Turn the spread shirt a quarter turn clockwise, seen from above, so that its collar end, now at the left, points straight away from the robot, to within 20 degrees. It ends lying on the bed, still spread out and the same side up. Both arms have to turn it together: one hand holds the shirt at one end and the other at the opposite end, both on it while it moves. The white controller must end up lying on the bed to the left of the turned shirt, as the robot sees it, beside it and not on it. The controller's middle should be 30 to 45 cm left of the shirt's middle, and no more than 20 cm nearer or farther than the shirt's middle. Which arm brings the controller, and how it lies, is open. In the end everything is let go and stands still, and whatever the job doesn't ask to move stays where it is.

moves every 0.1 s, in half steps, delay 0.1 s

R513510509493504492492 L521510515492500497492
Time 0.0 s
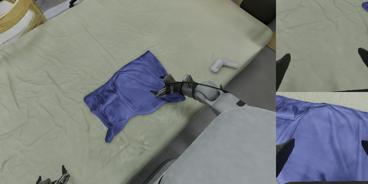C565 R516744377430559541551501586101e626678277 L399740266466559573591499542101e472669140

R525518520488508486492 L544520532485500494492
R526514532486510485486 L559516551484502491486
R526514532485510484490 L558514552484502491490
R528516533485512484486 L555514550484502491485
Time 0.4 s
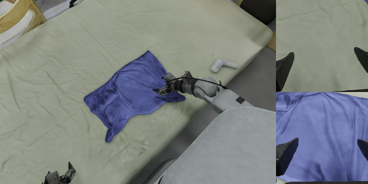C565 R522749380440571538557505582087e626678282 L407745271469570564590500543087e470673144

R528516533487512483490e503490554 L558514550484502491490e471526536
R526516532485510484486e512476571 L555514550486502492486e463524540
R529520528484508481490 L558516550483504493490
R529520531486510482486 L556518549483502493485
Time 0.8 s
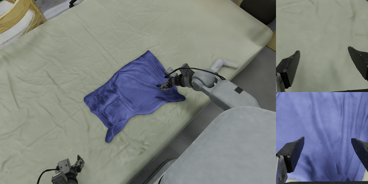C565 R528752386452581534565507576071e627672296 L418749280474579555590498544071e462677152

R534524525485508479490 L556516549483504493490
R532526524483508480486e507412619 L559518545481504491486e378478569
R533524526483508480490e492416613 L553520543480504493490e395484582
R535522530485510479486 L550520544481506496485
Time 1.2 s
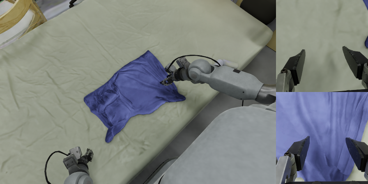C565 R534757390465590525571508570055e629657318 L430753288480588544590498544055e443676165

R533524529487510481490 L551522545482504494490
R532522531486510482494 L555522547483502493494
R534522532484510481500e455434586 L550522547483502493500e457504600
R532518534487508481500e451440578 L545520540485502494500e465502596
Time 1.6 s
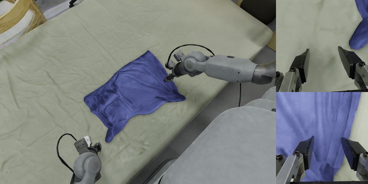C565 R540762394478596516577507563046e623646334 L441758296487594532590498544046e433677182

R530512534490506483500 L532516534485502497500
R524508528492506487500 L529514528488502496500
R515504521498504493500 L516510519494502498500e481490543
R513504517498502496500 L511508513496500499500e476482537
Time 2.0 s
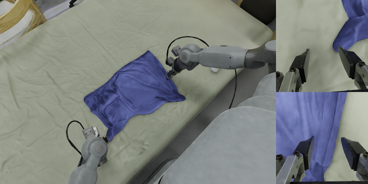C565 R545765398487599511580504560046e616638345 L447761302490596525590498543046e430678195

R512506511496504495500 L510508510494500498500
R509504511495504494500 L513508512
R504502508496502495500 L512506511496502499500
R505502511498502496500 L511506508494502498500e474476538
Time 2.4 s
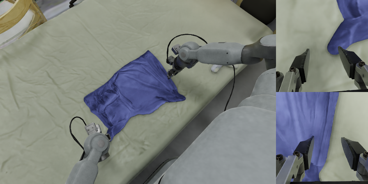C565 R547766400491599508581503558046e612635348 L449762304491597522590499543046e427676201

R504504508497502498500 L511504513e468468544
R504504508497502498500 L502502511496500502500
R504502508498502496500 L507506508
R502500504 L507504508e488486523
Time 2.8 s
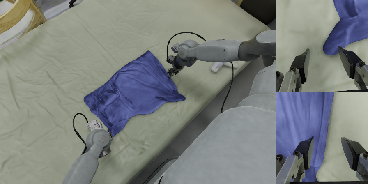C565 R549767401493600506582502557046e609633350 L451763306492598519590499543046e424673207

Le485482514
hold
hold
hold
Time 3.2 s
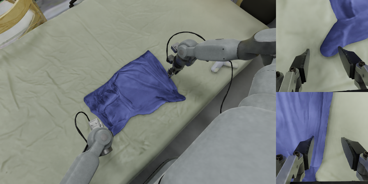C565 R548767401494600506582502557046e608634351 L452763306492598519590499543046e423672209

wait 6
R500522497 L498520499498502499500
R500542493497500500500 L497540500
R503538490 L497534498
R507530498 L504528498e484478525
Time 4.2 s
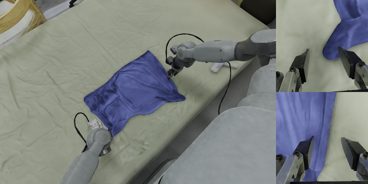C565 R548772400493600505582503557046e606635352 L451769306493598518590499543046e422671211

R503528502e479498512 L506528499e479474529
R501520498e481492513 L496518499
R503506500500498500460 L497508500499500502460
R501504498500498500460 L498502499500500500460
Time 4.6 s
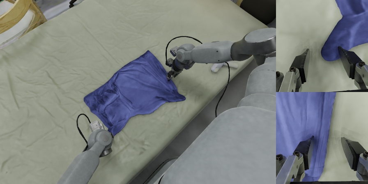C565 R547775400492600505582504557035e603635353 L452772306493598519590498543036e421669213

R507504500501500498466 L497502498500500500465e496494505
R507506498501500498484 L495504496499500502484e495494504
R502504494500500500491 L500502497499500502491
R502504494498500499491 L500502497500500500491
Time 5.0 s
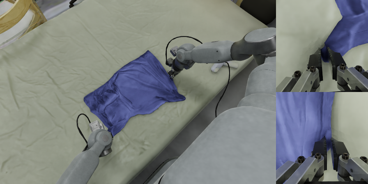C565 R548775401493600506582502557010e603635353 L451772306492598519590499543010e420668214

R501502496498500499491 L500502500500500500491
R501478496 L500476500
R501454498 L500452500
R499460504 L501460506
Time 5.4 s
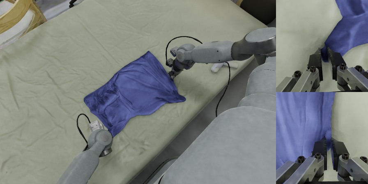C565 R549771399494600504582503557010e605634353 L451768305493598518590499543010e419667214

R495480511 L499480509e488482506
R496494505 L499494504e491486509
R496496505 L498494503
R496496505 L499494504
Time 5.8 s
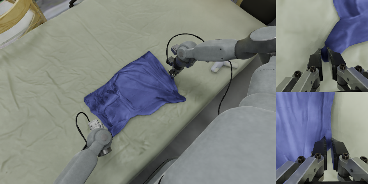C565 R549770399494600505582503557010e606632352 L451767305492598518590499543010e418665214

R498494506 L499496504
R498496506 L500496503
R498496506
R498498503
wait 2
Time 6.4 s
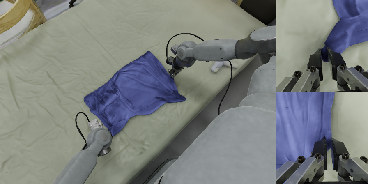C565 R548769400494600505582502557010e607632352 L451766306492598519590499543010e417664214

hold
R500498476499510502491 L473500510503510502491
R502498450498520503491 L446498520505518506491
R501498427495522504491 L425498522505520511491
R499500423495520504492 L425500522505522511491e468444516
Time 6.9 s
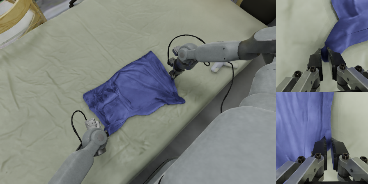C565 R549769393493600505589504546010e610631351 L443765309491597523594501533010e415660214

R495500422495522504491 L427500526505522511491e468438524
R493500418492522504492 L420498528505522514491
R490500419492522504492 L426500530505522514491
R491502417493522502492 L430502531505522511491
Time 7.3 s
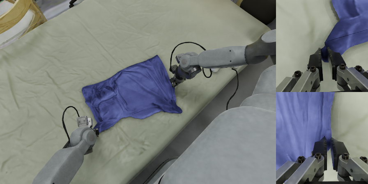C565 R548768380491600504595507530010e614629348 L430765315488595529598507517010e411651218

R488502415493522502492 L435502534503522512491e486452539
R485502415492522504492 L436500537503522512491e487448548
R485502415493522502492 L441498541504524515491
R484502414492522501492 L443500540504522515491
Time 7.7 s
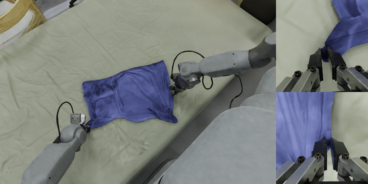C565 R546768365490599502599510513010e616628347 L418765322486593534599515501010e409644224

R481502414492522501492 L453502540503522512491
R479502417493520502492 L455500541503522512491e504474545
R474502414492520504492 L457500543502520514491e508474550
R474500414490520503492 L459500542501522516491
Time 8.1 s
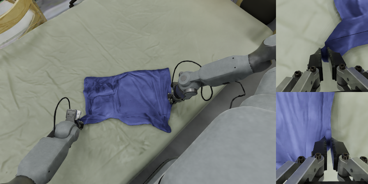C565 R542768351489599501599511495010e616630347 L409765330483591539596524486010e409640231

R473500416492520501492 L465500544501522513491
R469500418492520501492 L468502544501520513491
R466500418490520503492 L473500544502520514491
R466500421490520503492e496538492 L477502545502520514491
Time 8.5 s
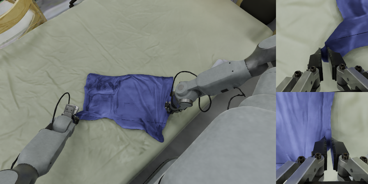C565 R537768336488599498597511478010e614634347 L403766338481589542590533472010e412639240

R465500422490520503492e495544489 L480502545499520514491
R463500421490520503492 L484500545499520514491
R462500423492520501492 L489500546501520516491
R459500423492520501492 L491502543501520516491
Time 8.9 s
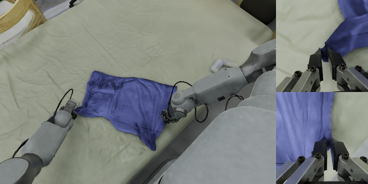C565 R531769323487599495592510462010e612642345 L399765347478586546582542460010e416639247

R459500423492520501492e492562477 L495504544499520514491
R458502425492520501492e496570468 L497506542499518514491
R458508425490522503492 L502510541498518516491e529526528
R459512428490522503492 L506516539497520515491e531532525
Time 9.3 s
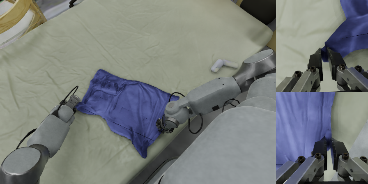C565 R522770308486599492584508446010e609656340 L397766357475584549568551448010e421641254

R458514432492520501492 L510518540498518513491
R456516435490520500492e513608401 L509516541498516516491
R456516435490522500492e530634341 L513516539497518518491
R460520433488528499491e524626322 L520516540497518515491
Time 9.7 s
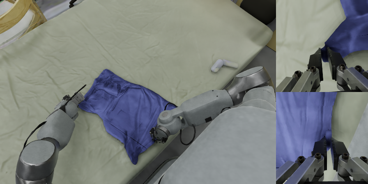C565 R514772298484598490577506437010e608669329 L398768364471581551557557441010e427645259

R477514453490520500491 L516514522499512509491
R494506481494508501519 L508510506499504502519e510520497
R504502498500500500519 L502508497500500500519e500514490
R503502500500500500516 L501506498501498498516
